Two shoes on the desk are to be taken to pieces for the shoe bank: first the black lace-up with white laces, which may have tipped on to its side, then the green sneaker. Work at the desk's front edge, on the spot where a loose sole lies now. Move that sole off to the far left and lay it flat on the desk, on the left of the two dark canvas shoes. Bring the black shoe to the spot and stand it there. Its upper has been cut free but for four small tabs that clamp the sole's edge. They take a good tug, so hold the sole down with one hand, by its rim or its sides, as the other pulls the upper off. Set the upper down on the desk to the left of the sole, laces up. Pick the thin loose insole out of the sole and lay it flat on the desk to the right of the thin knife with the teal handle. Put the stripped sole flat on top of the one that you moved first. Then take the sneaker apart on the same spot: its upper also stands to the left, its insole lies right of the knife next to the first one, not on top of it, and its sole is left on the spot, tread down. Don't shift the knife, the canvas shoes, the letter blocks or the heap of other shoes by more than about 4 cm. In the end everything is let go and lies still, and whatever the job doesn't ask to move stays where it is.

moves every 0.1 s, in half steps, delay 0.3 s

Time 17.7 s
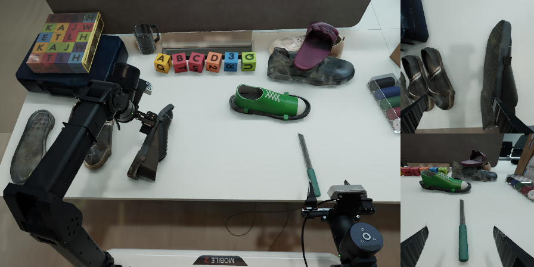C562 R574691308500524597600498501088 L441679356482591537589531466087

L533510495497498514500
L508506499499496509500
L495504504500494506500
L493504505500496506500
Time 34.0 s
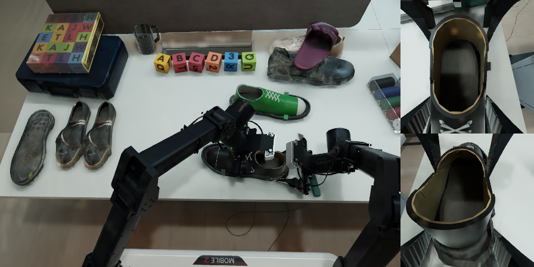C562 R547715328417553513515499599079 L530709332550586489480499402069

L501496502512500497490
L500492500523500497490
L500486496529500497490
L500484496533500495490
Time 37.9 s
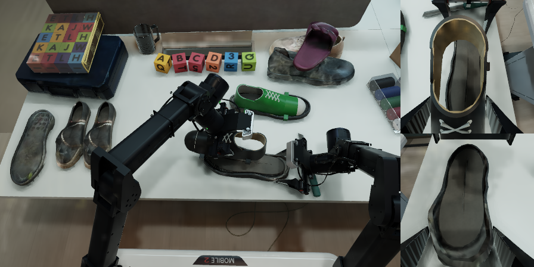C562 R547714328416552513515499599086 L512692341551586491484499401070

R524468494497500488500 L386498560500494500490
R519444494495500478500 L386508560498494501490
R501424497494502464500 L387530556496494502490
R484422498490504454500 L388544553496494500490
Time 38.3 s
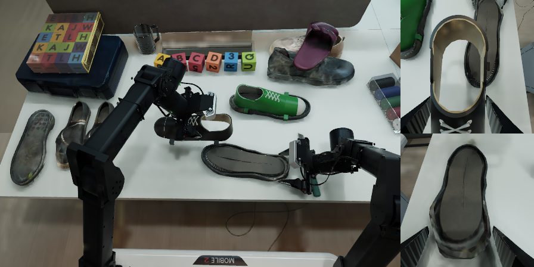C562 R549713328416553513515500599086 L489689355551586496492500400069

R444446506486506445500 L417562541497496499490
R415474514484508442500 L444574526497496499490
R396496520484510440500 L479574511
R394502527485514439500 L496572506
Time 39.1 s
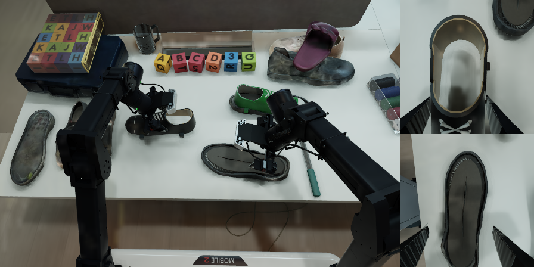C562 R524695333460591506514500599086 L462708368552586498499498400069

R495500504500506485500 L499506498498500501519
R506502504501504491500 L499506498498500501519
R508500503501502493500 L498506496498500501515
R507500506502502495500 L498508496
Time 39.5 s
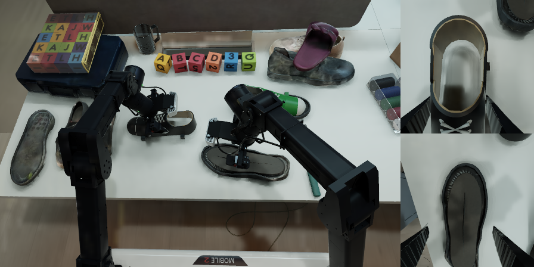C562 R514695335477597503517501598086 L462711369552585499498500400071

R507500506 L498508496
R504500505 L497504499
R504500505 L497504499
L496494500
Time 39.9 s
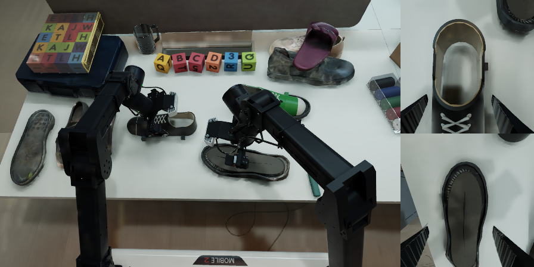C562 R514695335479598503518501598086 L462711369552585499498499400087

L491482499
L485460500
L478442500
L478422498502500499500
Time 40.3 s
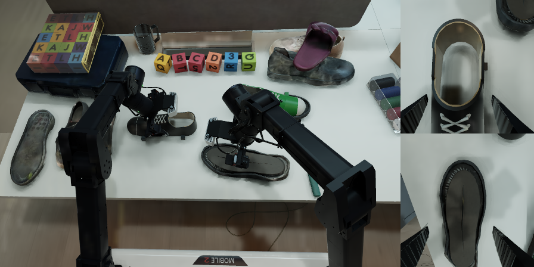C562 R515695335481598504519500598086 L462710369552585498498499400087

L476412495506500498500
L482414492509500496500
L487412495512500497500
L494430496511502495500
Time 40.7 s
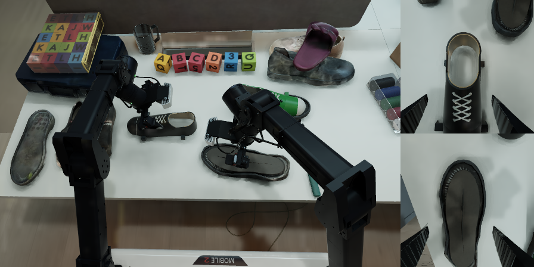C562 R515695336481598504519500598086 L459699370552585500498501400087

L496452495507500497500
L496476495
L497486497
L499488498
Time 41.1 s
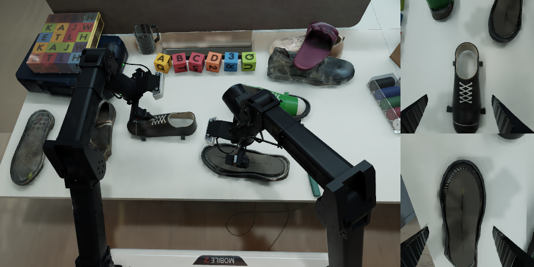C562 R515695336481598504519500598086 L457686370554584506498508400087

L499490498
L499490498
L497490499
L499492498
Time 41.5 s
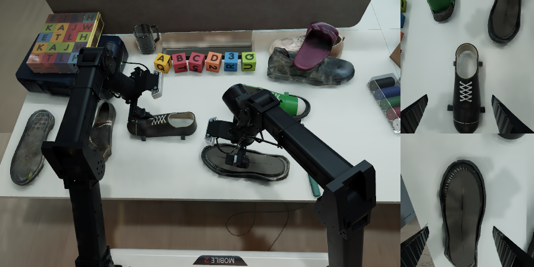C562 R515695336481598504519500598086 L456684370554584506498509400087

L499494498
hold
hold
hold
hold
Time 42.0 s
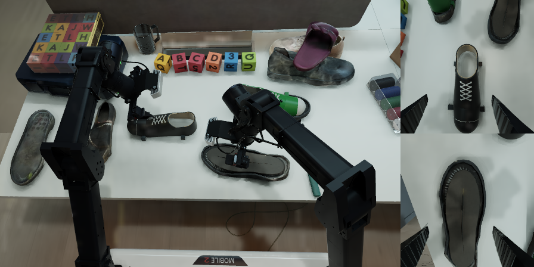C562 R515695336481598504519500598086 L456683369554584507498509400087

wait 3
R494510500498500496500
R489520500496500491500
R476542499492500482500
R467558499489502474500
R477544497492502480500
R490538496493502483500
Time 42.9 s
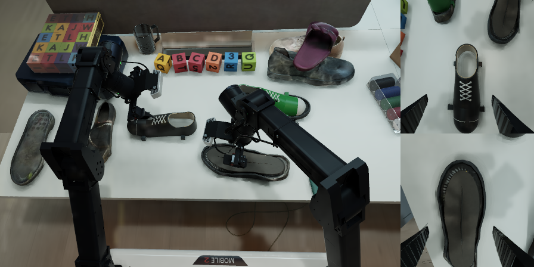C562 R513698336485599503519500598086 L456683369554584507498509400087

R490538502495500487500
R494544500496500491500
R497538493
R497526499
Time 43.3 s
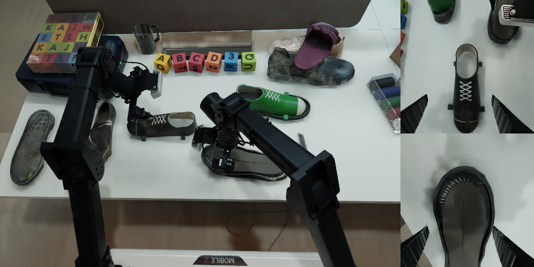C562 R508707337497600497520503598086 L456683369554584507498509400087

R498524501
R498518501
R498516501
R498516501500500500473
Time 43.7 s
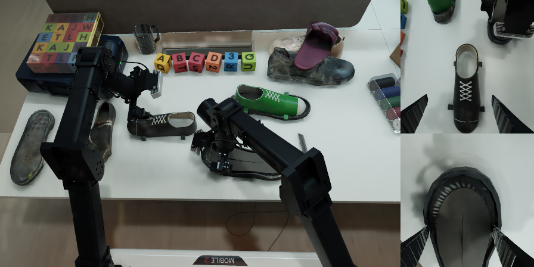C562 R508713336500600496520504598086 L456683369554584507498509400087

R498516501499500498473
R500516504501500497484
R501516502501500497491
R501514502501500497491
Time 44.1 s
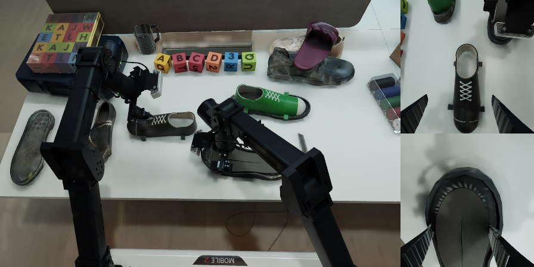C562 R507713336499600495520505598072 L456683369554584507498509400087

R501514502501500497492
R501502502
R501488502
R501462502
R503436501
R502436495
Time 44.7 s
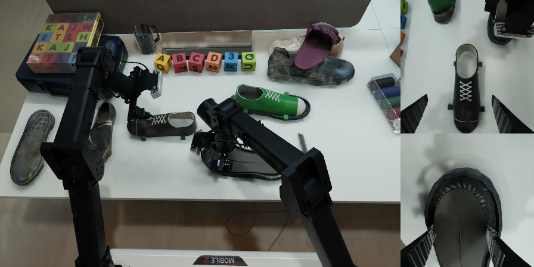C562 R507713336499600495520505598069 L456683369554584507498509400087

R504452490
R504474490
R501488493
R502496495
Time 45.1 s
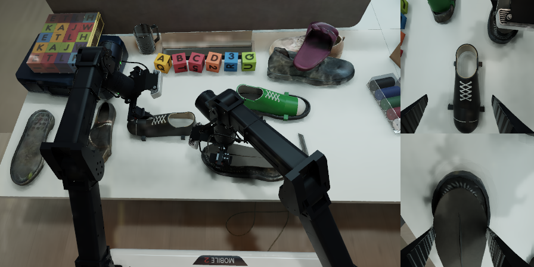C562 R507704337499600497520503598069 L456683369554584507498509400087

R500494496
R500494496
R500494496
R500496496
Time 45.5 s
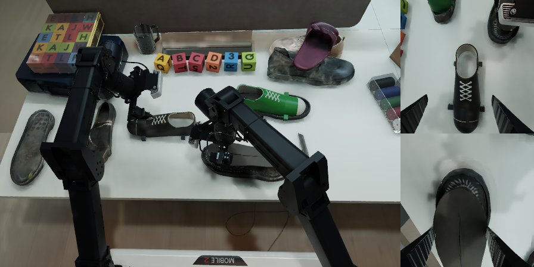C562 R507702337500600496520504598069 L456683369554584507498509400087

R501496497
R499496498
R499496498
hold
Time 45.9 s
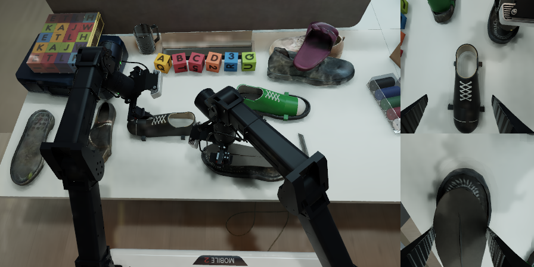C562 R507702337500600496520504598069 L456683369554584507498509400087

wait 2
R512494504501504502490
R526492504501508502490
R557488511500520500490
R581486518502530499490
R610486524502540499490
R623490525503544501490
R630496526501546502490
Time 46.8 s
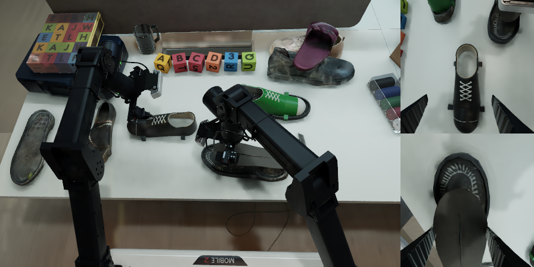C562 R515700337501600495528504596068 L456683369554584507498509400087

R630500526501548502490
R629502524501548502490
R627502523501546502490
R627502525501546502490
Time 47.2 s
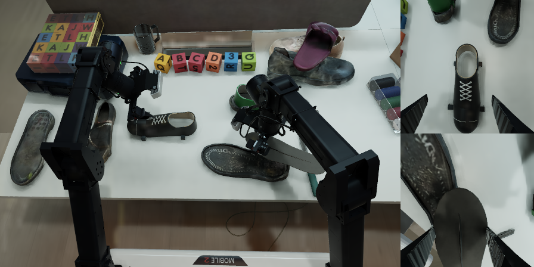C562 R540698341500600496555503584068 L456683369554584507498509400087

R628504522501546502490
R628504522501548502490
R627504525501548502490
R628508522498546501490
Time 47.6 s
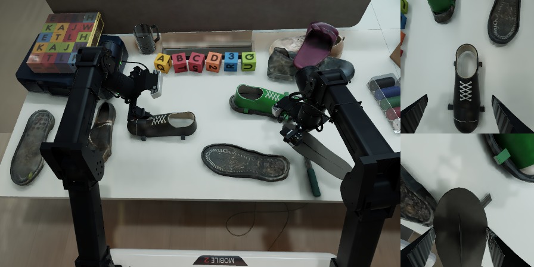C562 R566698345499600497578503562068 L456683369554584507498509400087

R628510521496546502490
R628520521496546502490
R625532519499546503490
R612554514497542503490
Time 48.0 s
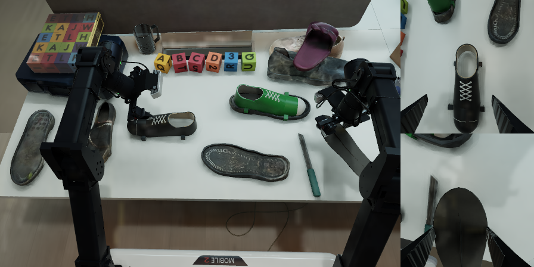C562 R592697350498600499594502534068 L456683369554584507498509400087

R599568515499536503490
R556574509499522503490 L509502496
R521572509501510502490 L520504492497502499500
R501554508 L550506479497504499500
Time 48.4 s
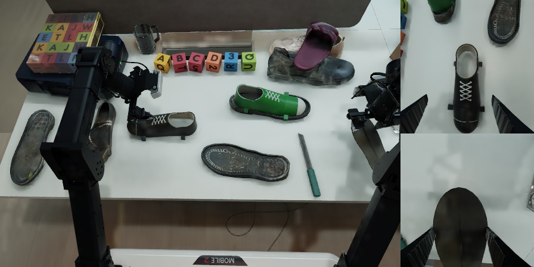C562 R616704354498600498600502506068 L456683369554584507498509400087

R499542507 L572508466497506497500
R500524504 L599510457498508494500
R500514504 L611512454498506494500
R501510502500500500520 L616514452498506494500
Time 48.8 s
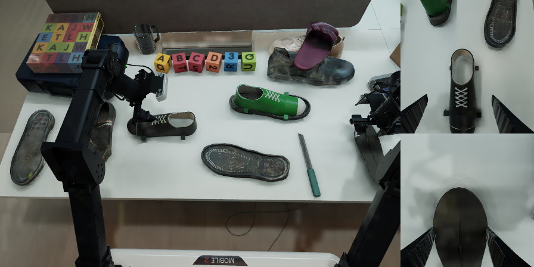C562 R621715354497600498600503498068 L462684366555584504496507400087

R501510502498500501520 L618512451498506494500
R498508501498500501513 L616512452498506494500
R498508501 L616514450496504495500
R500494500 L616514450496504495500
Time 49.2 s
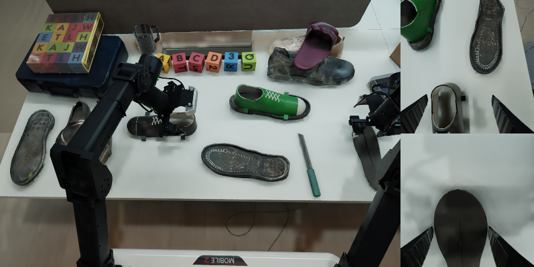C562 R621716355497600499600503498079 L483687355557582498490505401087

R502482499 L616514450496504495500
R500450500502500499500 L614516452497504497500
R499426498506500498500 L614524452495504498500
R501414497507500497500 L600526458496504500500
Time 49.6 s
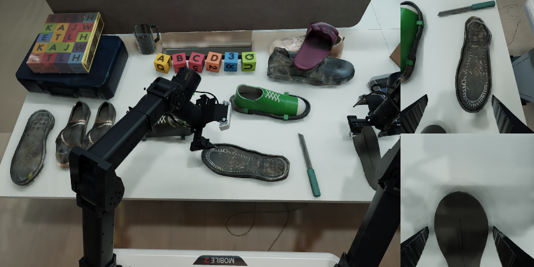C562 R621716355497600498600503498086 L506689344560580493485503401087

R502404499509500496500 L586520468497502499500
R499428498507500497500 L556514483
R498454494 L536512494501498502500
R498478496 L517510504
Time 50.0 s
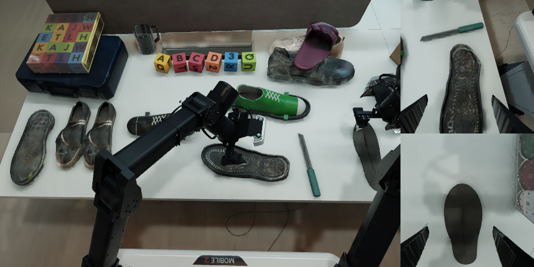C562 R621703355499600502600501499086 L527692333561578487480500402087

R501492497 L507510506
L502510506
L502508506
L503506503
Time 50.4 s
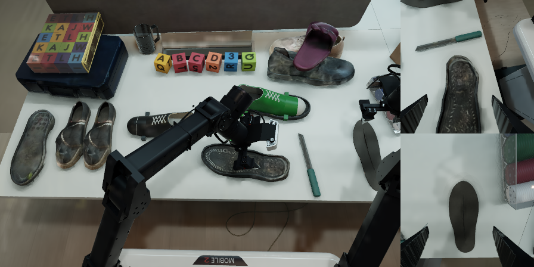C562 R621695355500600505600500499086 L533693331562577486479499402087

hold
hold
hold
hold
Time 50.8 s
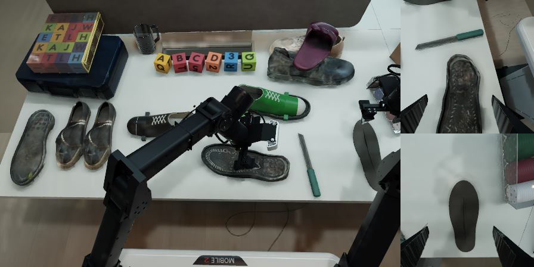C562 R621695355500600504600500499086 L533694331561578487480499402087

L510506498499500498500
L522510495498502496500
L548524491499502492500
L568532487497502488500
L584538482496502484500
L586536484495502483500
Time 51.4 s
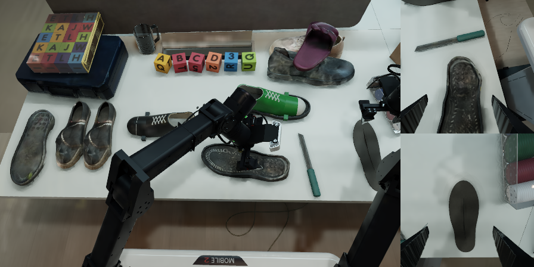C562 R621695355500600504600500499086 L536696331562578487480500402087

L573540487496502484500
L556546490496502486500
L523550497496500491500
L496550502498500494500
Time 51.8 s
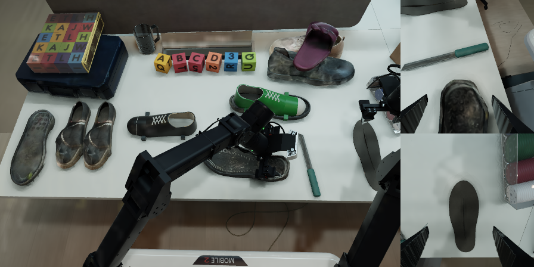C562 R621695355500600504600500499086 L551705328567573485479500402087

L476534504
L466520506
L460500508
L454494508
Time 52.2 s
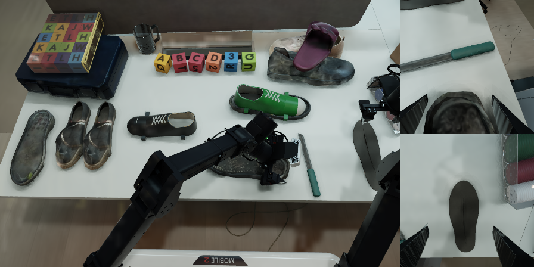C562 R621695355500600504600500499086 L554715327569570484479498402087

L452494509
L454494510
R491494504504494500500 L456494510
R482488508506488500500 L454494510
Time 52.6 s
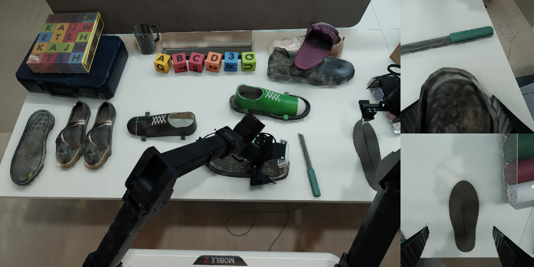C562 R621695355500600504600500499086 L547717328570569484479498402087

R460468519516474498500 L460492508
R441450529523462497500 L467492505
R424448540530450500500 L480492500
R417458541531446502500 L492492497
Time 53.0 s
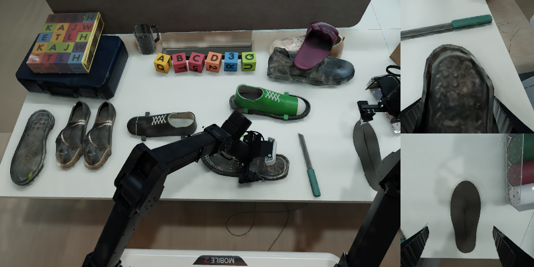C562 R619695355499600506600501503086 L539717330570569484480498402087

R417474541532444504500 L498492494498502496460
R416482542533444506500 L498492496498502496460
R414486544534442508500 L498490496498502496460
R414488544534442510500 L498492496499502498460
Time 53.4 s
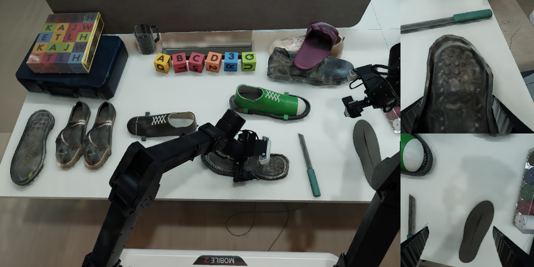C562 R604687362493597521594499533086 L535717331570570485480499402087

R412488543533442512500 L498492496499502498460
R411488541532444515500 L498492496
R410490540529444518500 L499484498
R410500538526442520500 L502474499
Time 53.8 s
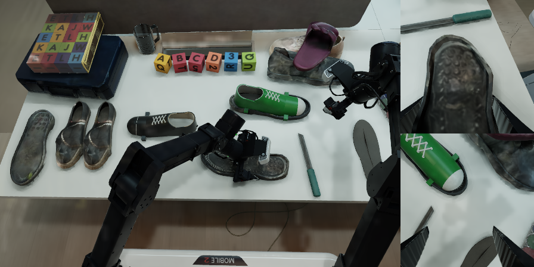C562 R588686369477591534577496564086 L535717331570569485480499402087

R411504537524442520500 L496452502
R408504534524444522500 L491434504
R414508527523448523500 L476426506
R423512523521452524500 L465432504
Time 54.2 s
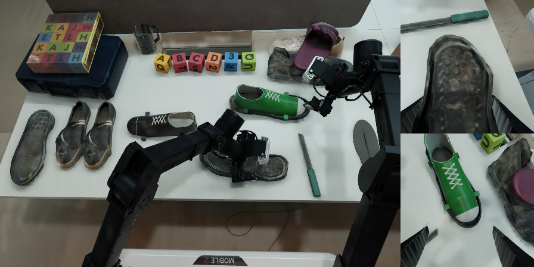C562 R572686376454581536551491586086 L534715330570570483479497402087

R446508516516464517500 L470452502
R464502508509476511500 L482468499
R479494502505488507500 L494486496
R488494498502494506500 L499492498
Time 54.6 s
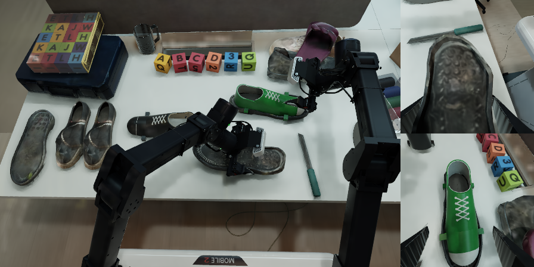C562 R557689383433569528524484596086 L529703331571569484480499402087

R495494498 L503494501
R495496498 L503494501
R496496500 L503496501
R496494500 L503496501
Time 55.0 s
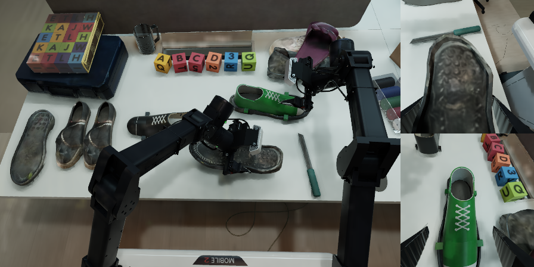C562 R554690384429566525518482597086 L528701331570569484479498402087

R497494499 L503496501
L501496502
R498494501 L501498502
R500494500
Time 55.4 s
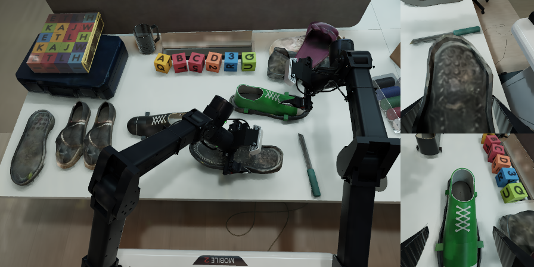C562 R554690383429566525517482597086 L528700331570569483479498402087

R500496500
hold
hold
hold
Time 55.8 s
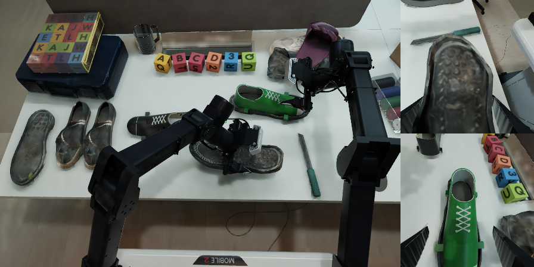C562 R554690383428565525517482597086 L528700331571569484479498402087

hold
L492492501
L482482503
L456460508
L435444510
L405442511498492501490
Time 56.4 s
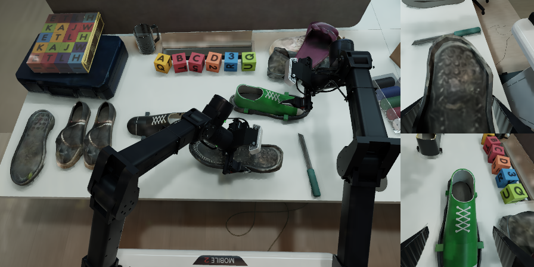C562 R554690383428565525517482597086 L527699331571569484479499402087

L382450514498484501490
L370476515496474502490
L366496517494468502490
L367506519494464502490
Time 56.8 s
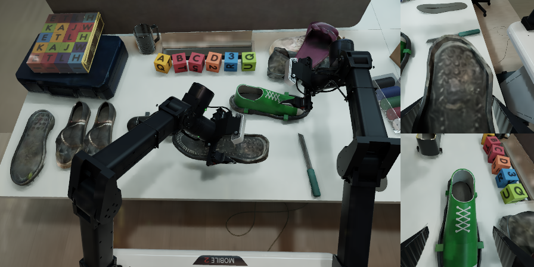C562 R554690383428565525517482597086 L513688335573568488483501401087

L368504522498462501490
L368504522498462501490
L370506521497462499490
L370508521497462499490
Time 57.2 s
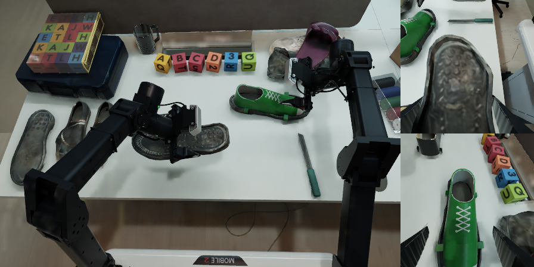C562 R554690383428565525517482597086 L486685339573568504506500400087

L370508521497462499490
L370506521497462499490
L370506520497462499490
L369508518496462500490
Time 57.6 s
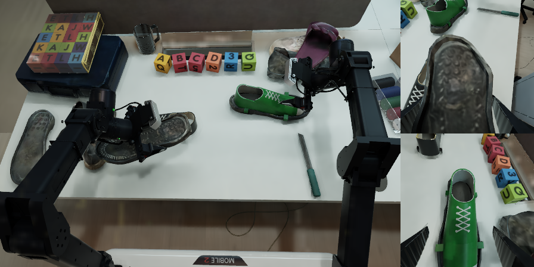C562 R554690383428565525517482597086 L459684345569568524533500406087

L371508517495460498490
L370508520495458498490
L368510522495454498490
L367510525497452497490
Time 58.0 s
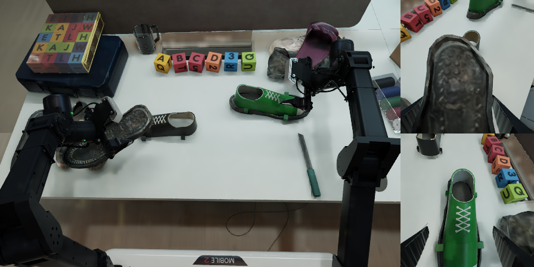C562 R554690383428565525517482597086 L432684350560568543557501418087

L363510525497452497490
L361512525496452500490
L361512525494450500490
L359512526496450500490
